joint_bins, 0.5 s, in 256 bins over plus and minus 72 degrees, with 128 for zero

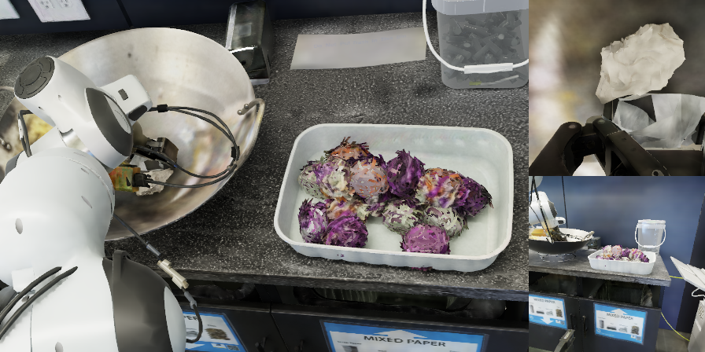R joints 19 63 8 -59 -28 135 45, 780 319 48, 32 -7 -95, 9 99 -4, 66. Camera 158 -196 873, 56 29 -78, 20 -96 -21

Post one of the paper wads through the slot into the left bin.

128 123 127 122 127 130 130 58
